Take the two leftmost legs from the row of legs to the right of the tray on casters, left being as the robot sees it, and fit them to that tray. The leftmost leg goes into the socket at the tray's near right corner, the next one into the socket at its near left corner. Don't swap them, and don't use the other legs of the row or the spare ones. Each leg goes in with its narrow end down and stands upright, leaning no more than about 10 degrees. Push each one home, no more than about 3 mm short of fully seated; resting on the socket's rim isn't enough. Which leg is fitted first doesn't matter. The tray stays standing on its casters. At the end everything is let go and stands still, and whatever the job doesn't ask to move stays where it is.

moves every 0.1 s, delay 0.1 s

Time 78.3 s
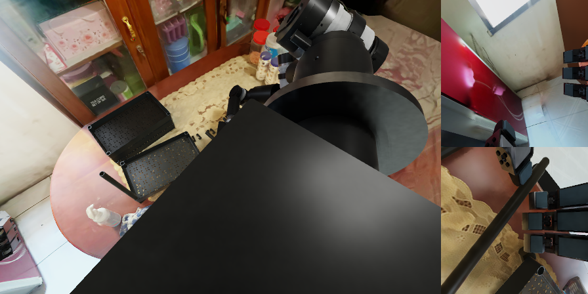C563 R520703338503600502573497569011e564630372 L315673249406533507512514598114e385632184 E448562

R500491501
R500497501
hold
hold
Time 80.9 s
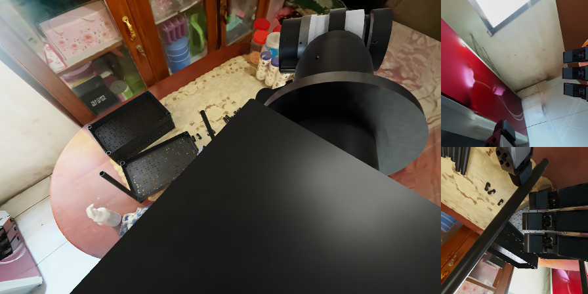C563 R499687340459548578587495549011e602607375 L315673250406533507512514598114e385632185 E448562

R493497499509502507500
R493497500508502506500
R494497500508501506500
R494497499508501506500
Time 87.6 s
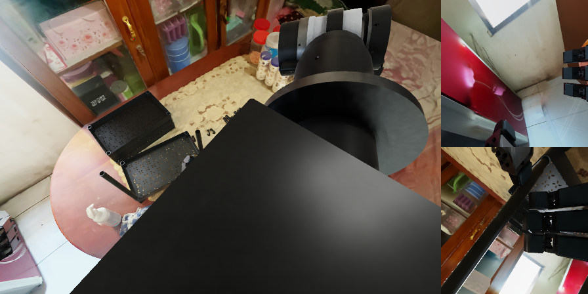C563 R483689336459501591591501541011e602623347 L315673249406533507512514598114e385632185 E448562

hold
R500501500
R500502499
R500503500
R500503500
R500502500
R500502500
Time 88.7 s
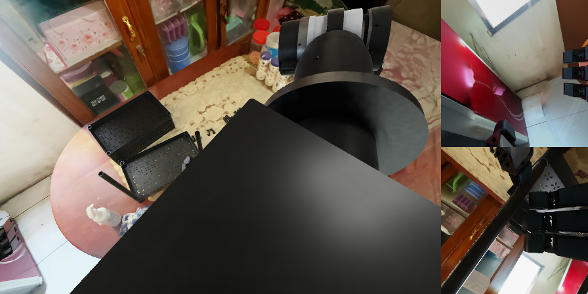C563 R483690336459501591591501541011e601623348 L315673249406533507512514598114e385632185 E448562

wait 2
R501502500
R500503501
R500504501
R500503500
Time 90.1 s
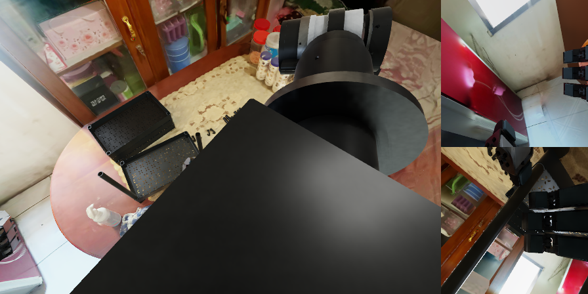C563 R483693336459501591591501541011e600624349 L315673249406533507512514598114e385632185 E448562

R500503500
R500503500
R500502500
hold
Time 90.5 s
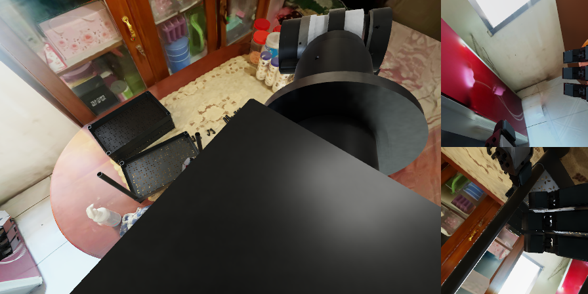C563 R483693336459500591591502541011e600624349 L315673249406533507512514598114e385632185 E448562

hold
hold
hold
hold
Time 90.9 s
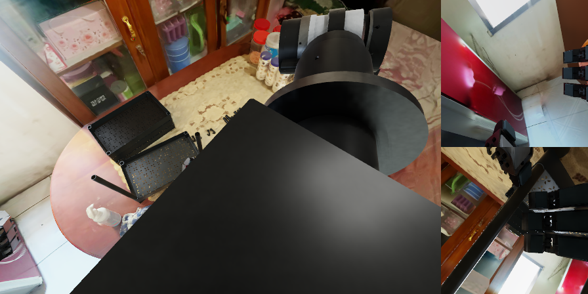C563 R483693336459500591591502541011e600624349 L315673249406533507512514598114e385632185 E448562

hold
hold
R501501499500500501506
R501501499500500501506
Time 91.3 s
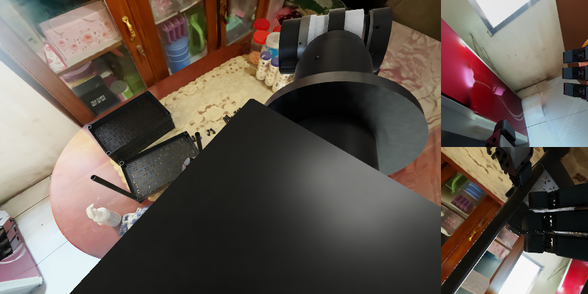C563 R483693336459500591591502541016e600624349 L315673249406533507512514598114e385632185 E448562

R501500498500500500505
R501500497500500500506
R501500496500500500507
R502500496501500500507
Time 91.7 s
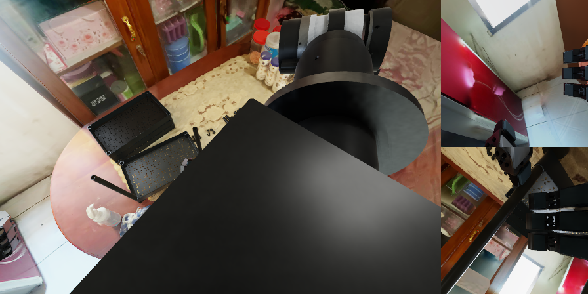C563 R483694335459501591591501541027e600624348 L315673249406533507512514598114e385632185 E448562

R503500495500500501510
R503500494500500501510
R504498491
R505495489
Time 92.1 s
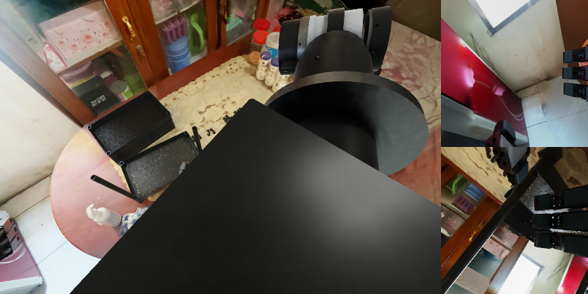C563 R485693333460500591591502540036e602623346 L315673249406533507512514598114e385632185 E448562

R506494487
R504495490
R505494492
R507492492
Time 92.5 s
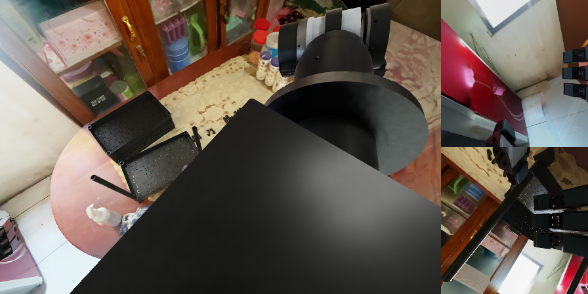C563 R487691329459500591591502541037e604622341 L315673249406533507512514598114e385632185 E448562

R509491492
R508491492
R506493494
R507493495
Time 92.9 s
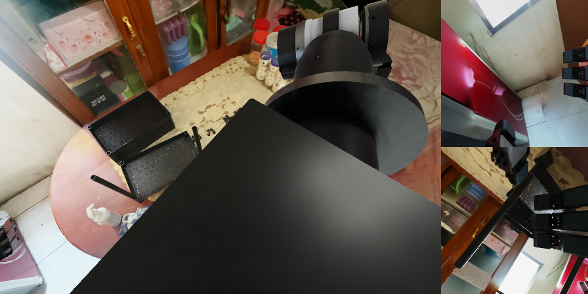C563 R490687326459501591591502541037e608619338 L315673249406533507512514598114e385632185 E448562

R509491496
R510491497
R511491497
R511491497
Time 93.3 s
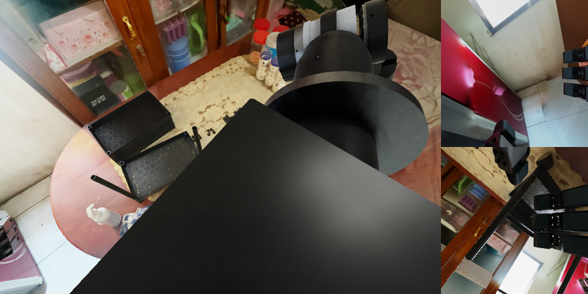C563 R494683324459501591591501541037e612616336 L315673249406533507512514598114e385632185 E448562

R510490496
R508492497
R505497498
hold
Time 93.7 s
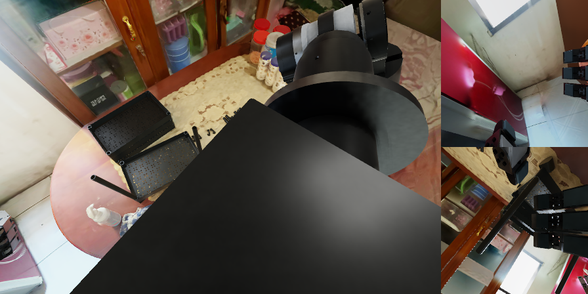C563 R497680324459501591591501541037e615613336 L315673249406533507512514598114e385632185 E448562

hold
hold
L505497500501504500460
L509493500502507501460
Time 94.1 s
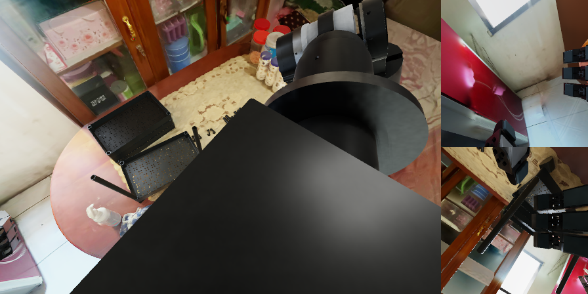C563 R497680324460501591591502540037e615612336 L316672250406533509514514598068e385632184 E448562

L510491500502508501480
L510491500502508501472
L508493499501506500507
L509494500501506500500
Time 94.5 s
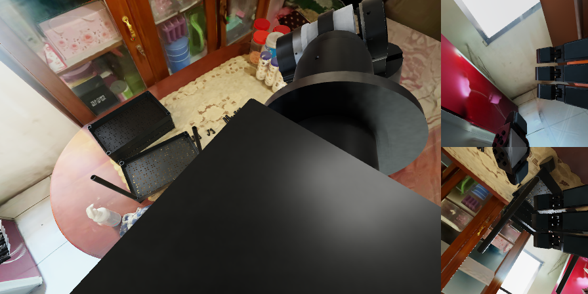C563 R497680324459500591591502540037e615612336 L320668250407531520524511596048e383632182 E448562

L510493501502508501500
L511492501502508501500
L511492500502508501500
L509493500502507501500
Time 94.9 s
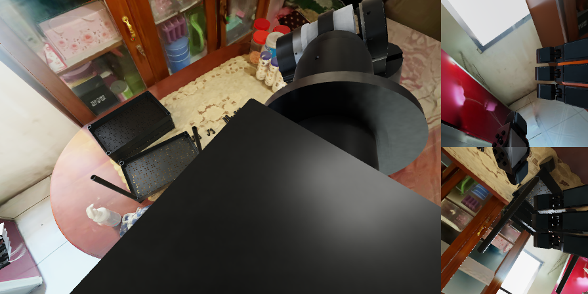C563 R497680324459500591591502541037e615612336 L324664250410529532535508593048e382632181 E448562

L510494501502506500500
L511494502502507500500
L512493502502508501500
L512493501502508501500
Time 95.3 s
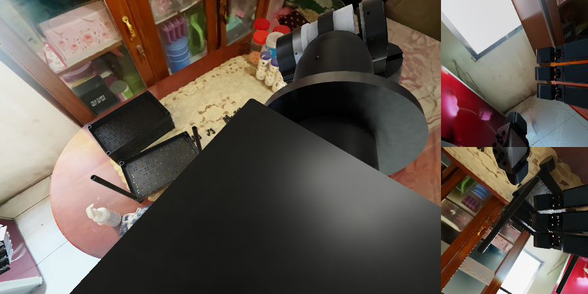C563 R497680324459500591591502541037e615612336 L328661251413527542545506589048e382632179 E448562

L511494501502507501500
L511494502502506500500
L512494503502507500500
L512494503502507501500
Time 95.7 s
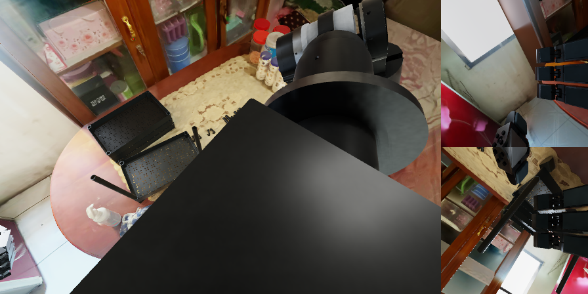C563 R497680324459500591591502541037e615612336 L333659252418525551554504584048e381632178 E448562

L512495503502507501500
L512495502501507501500
L512495502501507500500
L512495504502507500500e495499492
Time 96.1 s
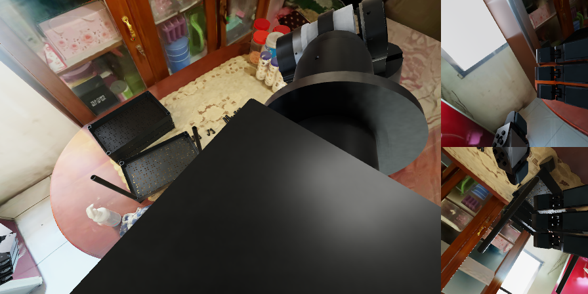C563 R497680324459500591591502541037e615612336 L339656252423523560562503578048e380632177 E448562

L512496504502507501500e495499491
L512496503502507501500
L512496503501506500500
L512496504501506500500
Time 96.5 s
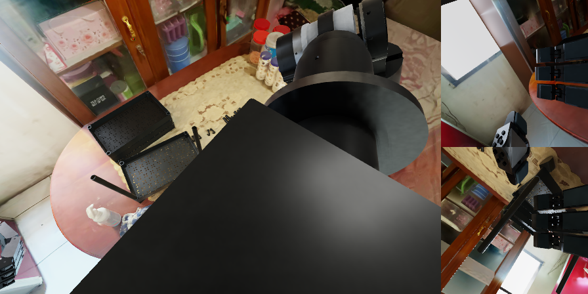C563 R497680324459500591591502541037e615612336 L344655254430521568569501572048e379631175 E448562

L513497505502507501500e495499493
L513498505502507501500e494498491
L512497504501507500500
L512497504501506500500
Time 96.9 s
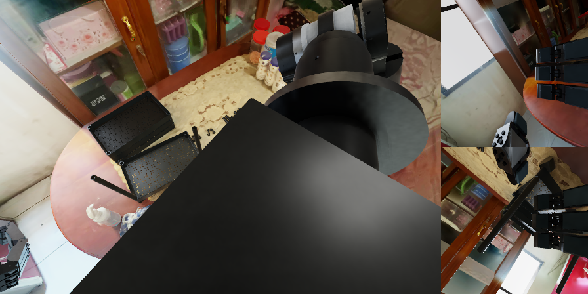C563 R497680324459500591591502541037e615612336 L350653256437519575577500564048e378630174 E448562

L513499504501506500500
L512499505501506500500
L513499506501506500500e494497494
L513499506501506501500e493497492
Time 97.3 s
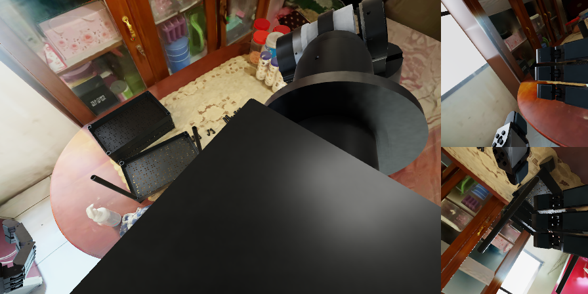C563 R497680324459500591591502541037e615612336 L355652258444518581583499556048e377630174 E448562

L512499505502507501500
L513500505501506500500
L513500506501506500500
L513500506501506500500
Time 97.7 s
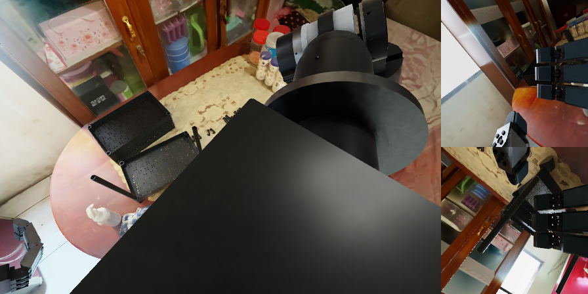C563 R497680324459500591591502541037e615612336 L360652260452515586587499549048e375629173 E448562

L512501506500506500500
L512501506501506500500e494496498
L508500504501504500500e494497495
L508500504501503500500
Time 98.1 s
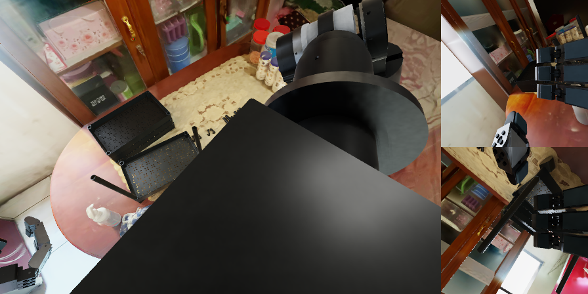C563 R497680324459500591591502541037e615612336 L366652262459514590591498541048e375628174 E448562

L511501506501504500500
L513501507501505500500
L513500507501505500500
L512500506501505501500e496497501
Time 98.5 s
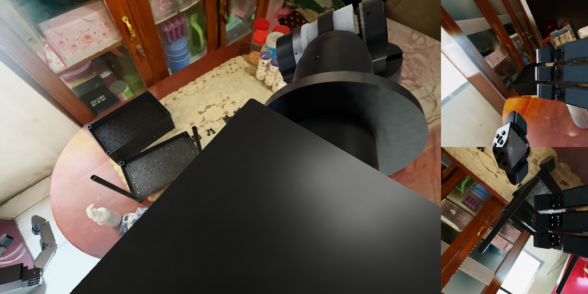C563 R497680324459500591591502541037e615612336 L370652265464513593593498536048e374627175 E448562

L511501505501505501500e495497500
L511501506501504500500
L511501507501504500500
L512500507501505500500
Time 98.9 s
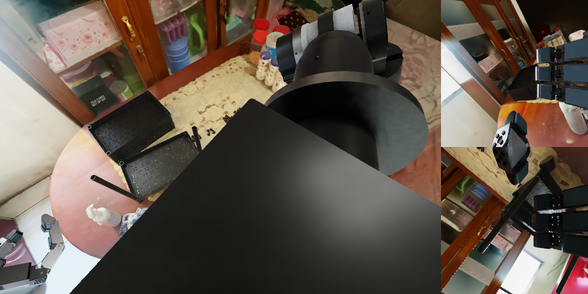C563 R497680324459500591591502541037e615612336 L375652267471512595596498529048e374626177 E448562

L512501506501505500500
L513501507501505501500
L513501507501505501500
L508500505
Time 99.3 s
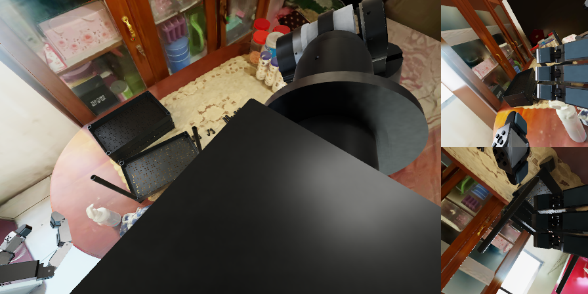C563 R497680324459500591591502541037e615612336 L380652270478510597598499522048e374626179 E448562

L508501504501502500500e497498500
L511501506501504500500e497498502
L512501507501505500500
L512501507501504500500
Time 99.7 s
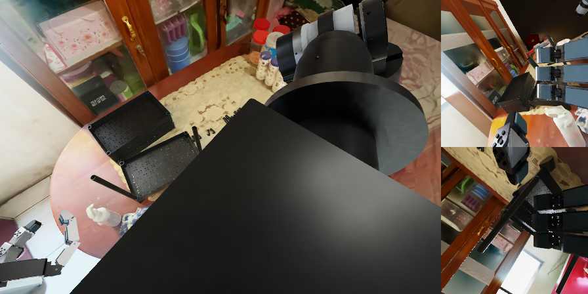C563 R497680324459500591591502541037e615612336 L384652272483508598599498517048e374625181 E448562

L513502507501504500500
L512502507501504501500
L510501506501504501500
L510501506501504500500
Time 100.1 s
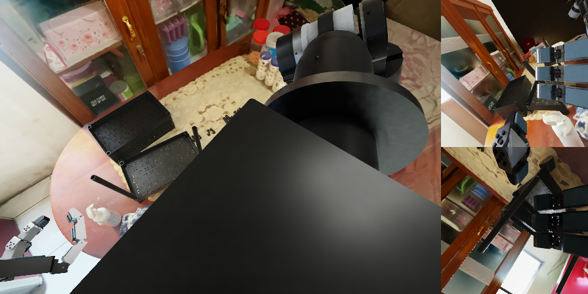C563 R497680324459500591591502541037e615612336 L389653274489507599599499511048e375625184 E448562

L511502507501504500500
L512502508501504500500
L512502507501503500500
L512502507501504500500
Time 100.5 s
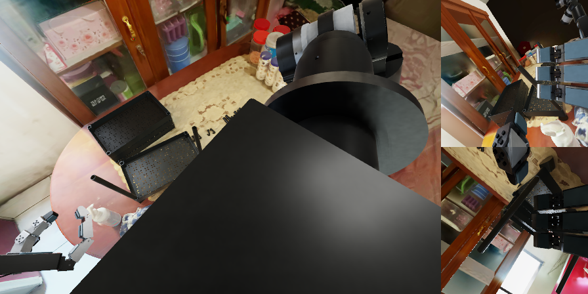C563 R497680324459500591591502541037e615612336 L394654277495506600600499505048e376625187 E448562

L512502507502504501500
L511501507501503501500
L508501505
L507501505501502500500
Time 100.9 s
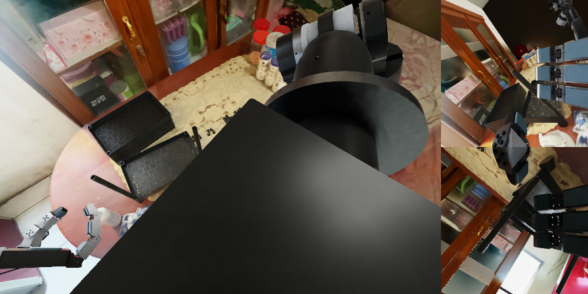C563 R497680324459500591591502541037e615612336 L399654280499504600600499501048e378624190 E448562

L507502505501503500500
L507502505501503500500
L507502504
L506502504500502500500
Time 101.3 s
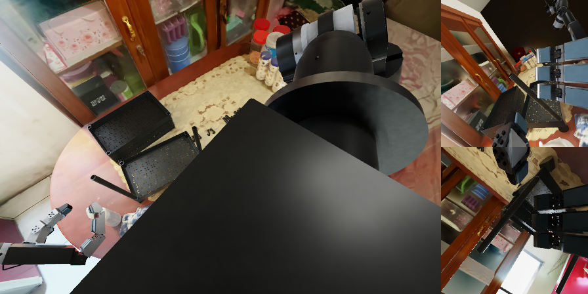C563 R497680324459500591591502541037e615612336 L402655281503503600600499497048e378624192 E448562

L506501504
L505501504501502500500
L505502503
L504502502
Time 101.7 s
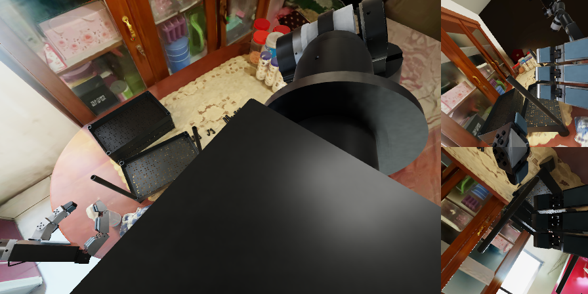C563 R497680324459500591591502541037e615612336 L404655283506502600600499494048e379624193 E448562

L504501502500501500500
L503501502
L503501502500501501500
L503501502
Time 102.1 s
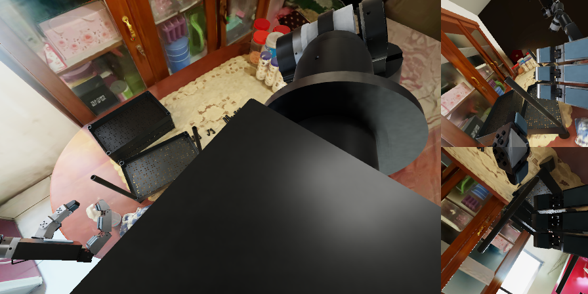C563 R497680324459500591591502541037e615612336 L405655283507502600600500493048e380623194 E448562

L502501502501501500500
L502501502
L502501501
L502501501500501500500
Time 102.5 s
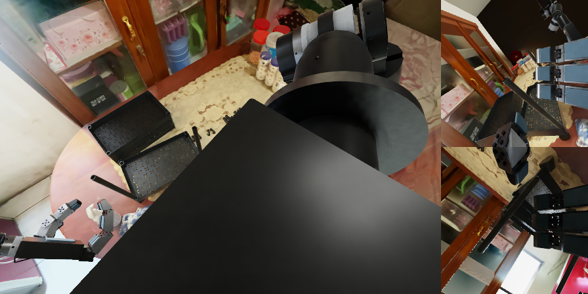C563 R497680324459500591591502541037e615612336 L406655284508501600600500492048e380623195 E448562

L502501501
L502500502
L502501502
L502501502500501500500
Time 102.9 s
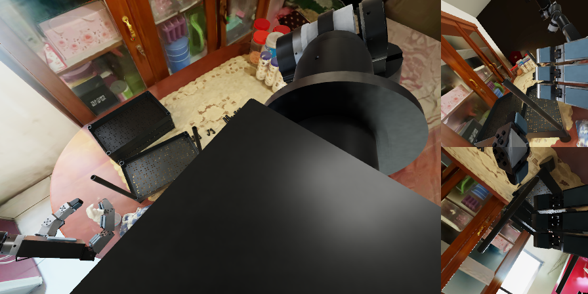C563 R497680324459500591591502541037e615612336 L407656285509501600600500491048e380623196 E448562

L502501501
L502501501
L502501501500501500500
hold
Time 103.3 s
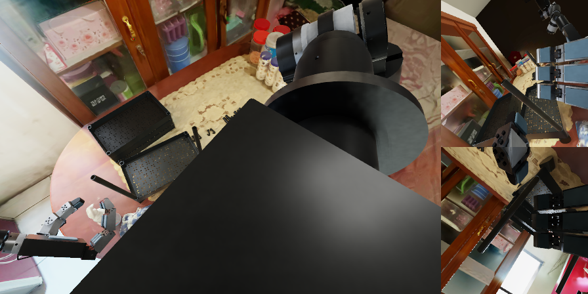C563 R497680324459500591591502541037e615612336 L408656285510501600600500490048e380623197 E448562

hold
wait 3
L502501506
L504500512
L505500514
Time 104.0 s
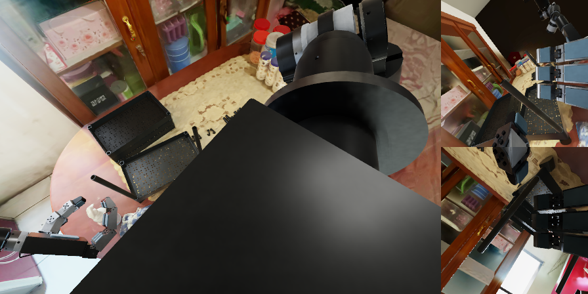C563 R497680324459500591591502541037e615612336 L409656287510501599599500490048e381622199 E448562

L506500514
L504500508
L503500508
L503501512
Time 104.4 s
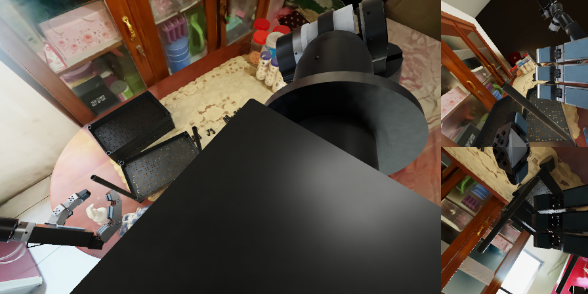C563 R497680324459500591591502541037e615612336 L411656292510501599599500490048e382620203 E448562

L504500514
L503500510
L502500510
L502501513
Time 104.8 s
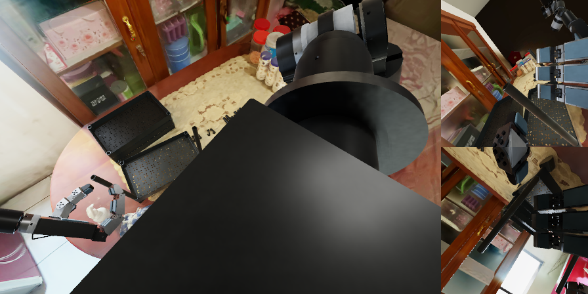C563 R497680324459500591591502541037e615612336 L412656296510501599599500490048e383618207 E448562

L502500511
L501500510
L500500512
L503500508501500500491
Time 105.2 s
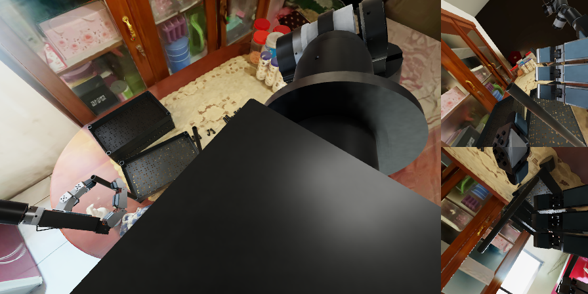C563 R497680324459500591591502541037e615612336 L412656301510501599599499490048e384616210 E448562

L506500502501500500491
L508500500500500500494
L509500499499500500491
L510500499500500500496
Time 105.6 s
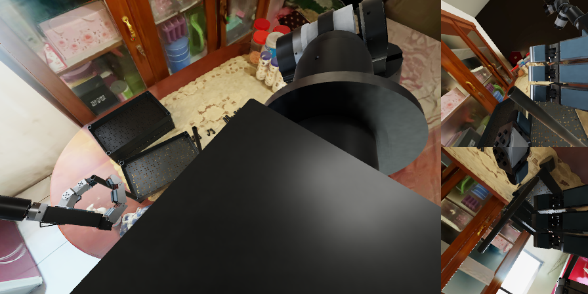C563 R497680324459500591591502541037e615612336 L415655302510501600600500490032e385615211 E448562

L510500500500500500494
L508500500
L507500500
L506500499
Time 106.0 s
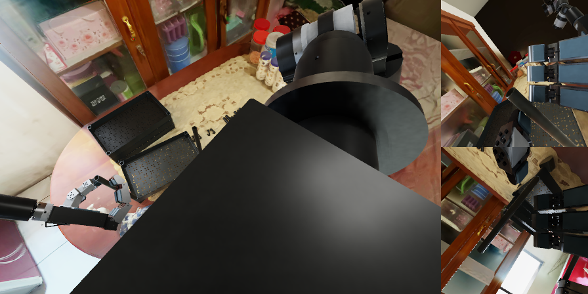C563 R497680324459500591591502541037e615612336 L418655302510501600600500490025e387617211 E448562

L506500499
L505500500
L505500500
L505500500
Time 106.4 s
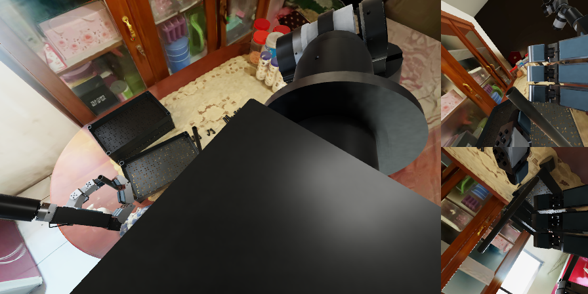C563 R497680324459500591591502541037e615612336 L420655302510501600600500490025e388618211 E448562

L505500500
L504501500
L503501500
L503500499
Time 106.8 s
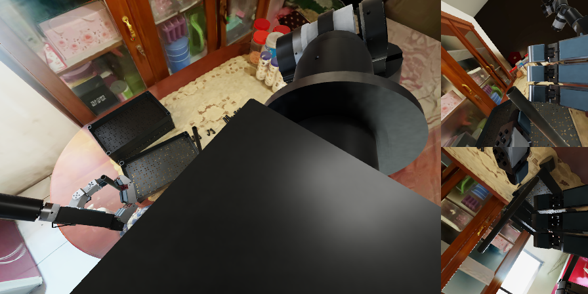C563 R497680324459500591591502541037e615612336 L422655302510501600600500490025e389618211 E448562

L503500499
L503500500
L503500500
L503500500
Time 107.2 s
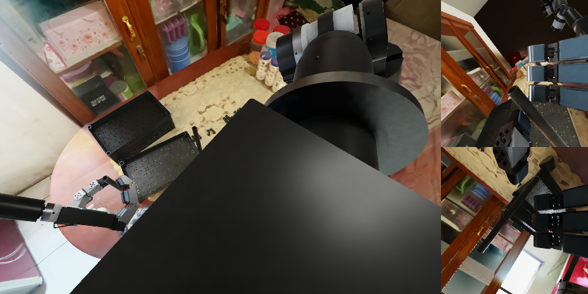C563 R497680324459500591591502541037e615612336 L423655302510501600600500490025e390619210 E448562

hold
L502501500
L502501500
L502500500
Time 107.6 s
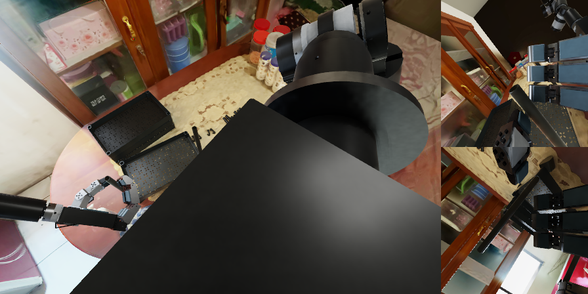C563 R497680324459500591591502541037e615612336 L424655302510501599600500490025e390619210 E448562

L502500500
L503501500
L503501500
L502500500
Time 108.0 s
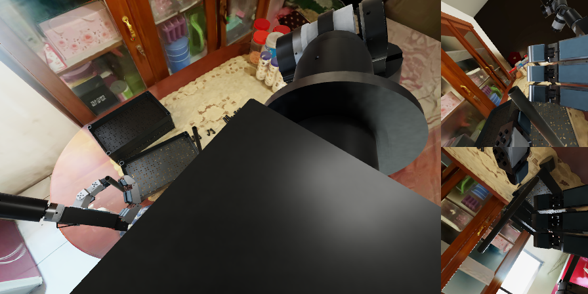C563 R497680324459500591591502541037e615612336 L425655302510501599600500490025e391619210 E448562

hold
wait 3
L500501500500500500505
L498501500500500500505
L497500500500500500509
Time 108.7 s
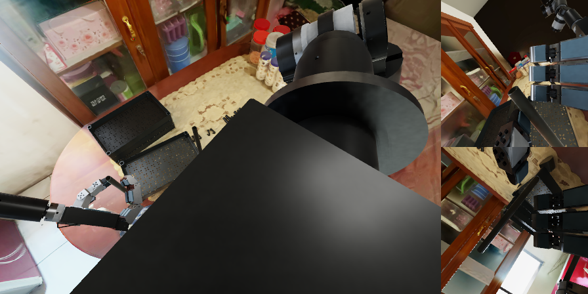C563 R497680324459500591591502541037e615612336 L425655302510501600600500490030e391619210 E448562

L497500500500500500509
L497501500
hold
L498500500500500500511
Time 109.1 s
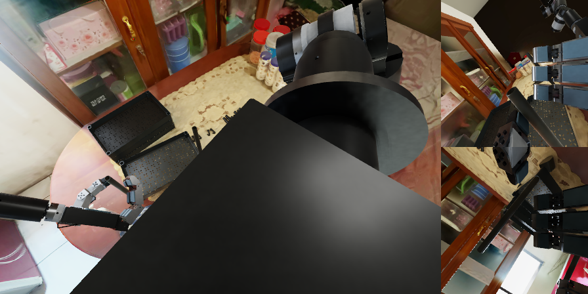C563 R497680324459500591591502541037e615612336 L425655302510501599599500490038e391619210 E448562

L498500500500500500511
L498501500
L498501500
L498500500
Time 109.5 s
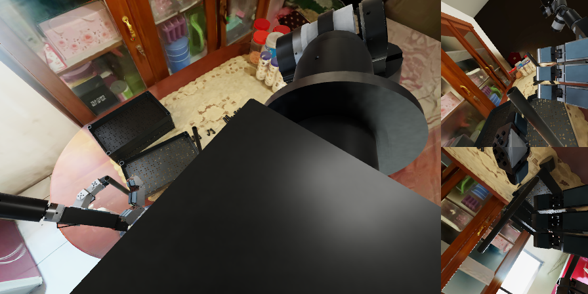C563 R497680324459500591591502541037e615612336 L425655302510501599599500490049e390619210 E448562

L499500499
L499501498
L499501497
L499500497
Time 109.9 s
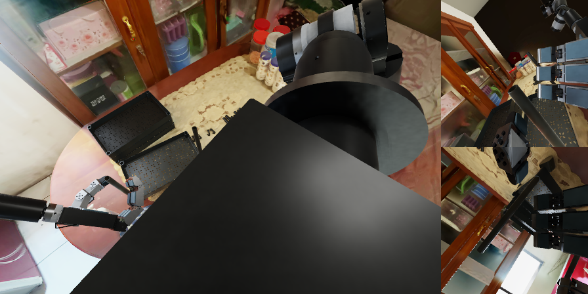C563 R497680324459500591591502541037e615612336 L424655301510501599599500490049e390619210 E448562

L500500498
hold
hold
hold
